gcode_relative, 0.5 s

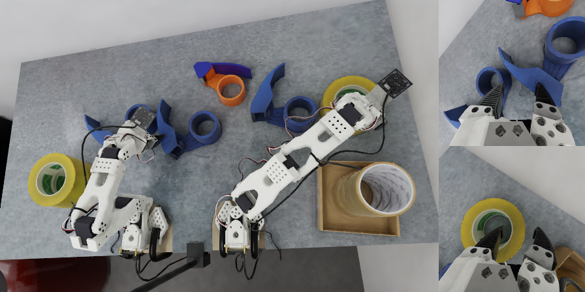R 197 -415 84, 36 -47 -80, -83 -55 -5, 46. L 206 78 92, 61 -11 -79, -58 -74 -34, 46. Camera -19 -200 700, 26 18 -95, -4 -98 -19

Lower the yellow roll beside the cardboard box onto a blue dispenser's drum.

T1 G91 G1 X0.4 Y0.4 Z-0.2 A0.1 B0.1 C-0.2 S47.2
T2 G91 G1 X-43.4 Y101.4 Z9.6 A-5.9 B14.2 C43.2 S47.1
